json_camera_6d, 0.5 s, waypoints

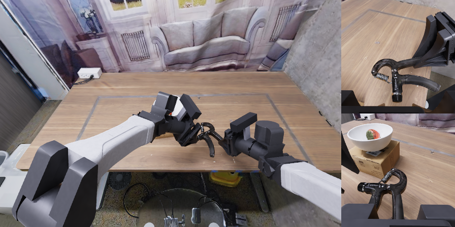R 205 116 633, -47 -24 85, 85 -38 36, 17. L 81 91 617, 79 18 58, 34 66 -67, 47. Camera 645, -2 -68 -73
{"right": {"position": [0.205, 0.116, 0.633], "rotation": [-0.241, -0.893, -0.380, 0.850, -0.383, 0.362], "gripper": 0.017}, "left": {"position": [0.081, 0.091, 0.617], "rotation": [0.501, -0.732, -0.461, 0.342, 0.658, -0.671], "gripper": 0.047}}

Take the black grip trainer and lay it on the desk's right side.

{"right": {"position": [0.386, 0.105, 0.678], "rotation": [-0.154, -0.924, -0.351, 0.944, -0.242, 0.223], "gripper": 0.000}, "left": {"position": [-0.053, 0.086, 0.582], "rotation": [0.345, -0.906, -0.244, 0.789, 0.421, -0.447], "gripper": 0.046}}
